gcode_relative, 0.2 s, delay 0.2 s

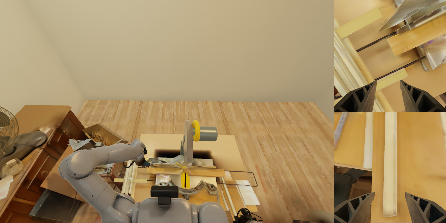R 56 -468 44, 42 7 -91, 15 -99 0, 35. L 303 183 215, 0 0 -100, -44 -90 0, 27. Camera -80 -26 1239, 66 4 -75, 3 -100 -2

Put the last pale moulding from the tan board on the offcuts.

T1 G91 G1 X2.2 Y0.4 Z-1.8 A0.0 B0.0 C0.0 S35.6
T2 G91 G1 X0.0 Y0.0 Z0.0 A0.0 B0.0 C0.0 S26.9
